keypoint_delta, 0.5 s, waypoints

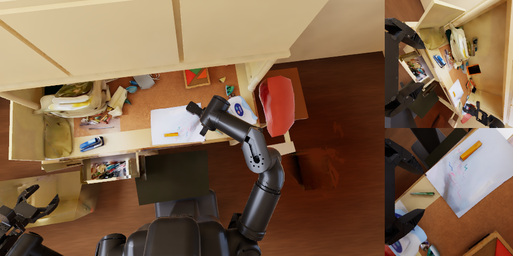R 86 1125 219, 0 100 0, 53 0 85, 94. L -617 962 -92, 32 59 74, 92 0 -40, 94. Camera 1187, 0 98 18, 100 0 0

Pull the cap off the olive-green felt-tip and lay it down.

R501513503523500539475500462
